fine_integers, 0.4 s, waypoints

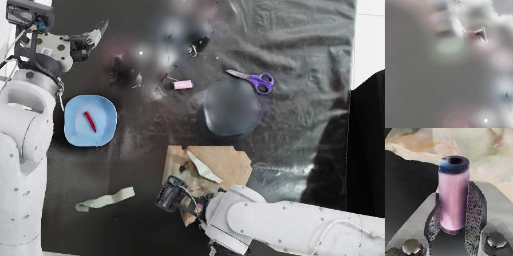R 253 -36 57, 8 19 -98, 93 -36 0, 17. L 561 251 333, 96 -14 -24, -15 -99 -2, 121. Camera 224 -5 1129, 19 2 -98, 12 -99 0
25269,-3643,5697,-24839,-17072,-2654,1704,56062,25073,33285,24008,-1937,18916,12060

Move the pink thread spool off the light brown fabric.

24099,-11619,6984,-24832,-17086,-2666,988,56062,25073,33286,24008,-1937,18916,12060
